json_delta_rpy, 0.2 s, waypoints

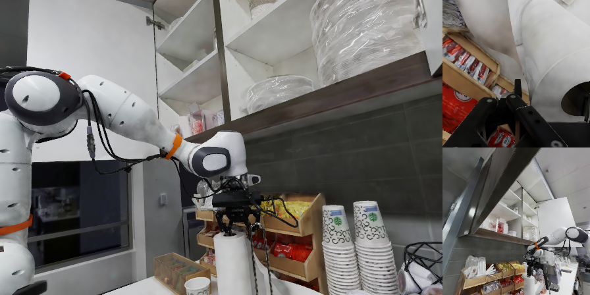R 561 -109 260, 17 15 -97, -62 79 1, 56. Camera 15 -633 447, 68 72 15, 73 -68 -9

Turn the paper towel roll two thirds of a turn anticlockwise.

{"arm": {"position": {"x": -0.1, "y": 0.0, "z": -0.1}, "grip": 0.19}}
